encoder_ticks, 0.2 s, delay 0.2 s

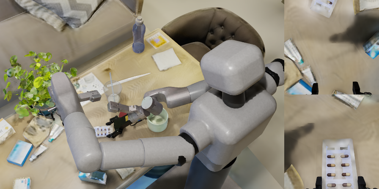R joints 37 -5 -73 -67 41 32 -10, 410 251 48, 41 67 -62, 84 -54 -3, 58. L joints -123 60 134 -82 -15 10 -80, 437 427 225, 1 8 -100, -99 10 0, 58. Camera -311 648 1521, 44 -36 -83, -64 -77 0
2466,1990,1220,1286,2518,2410,1938,58,650,2730,3573,1112,1876,2160,1142,58

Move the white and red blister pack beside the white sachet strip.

2506,1988,1192,1330,2524,2398,1979,16,650,2730,3573,1112,1876,2160,1142,57
